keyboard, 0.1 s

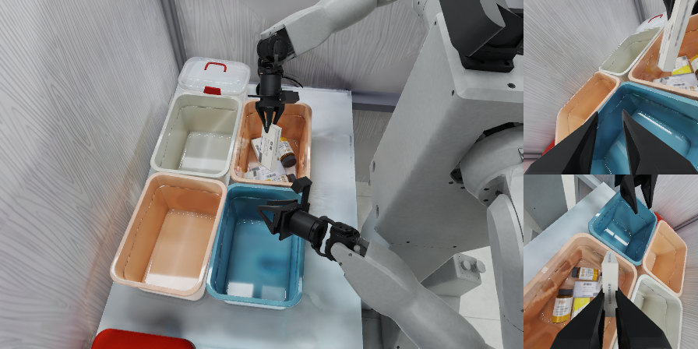R 21 767 653, -2 73 -69, -86 -37 -36, 12. L 10 781 416, -76 31 57, 64 54 55, 36. Camera 1030, 0 84 55, 100 0 0

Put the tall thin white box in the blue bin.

R> a1 r2 s7 k2 q1 j1 x2 L> d1 r2 w5 k2 e1 l1 x1
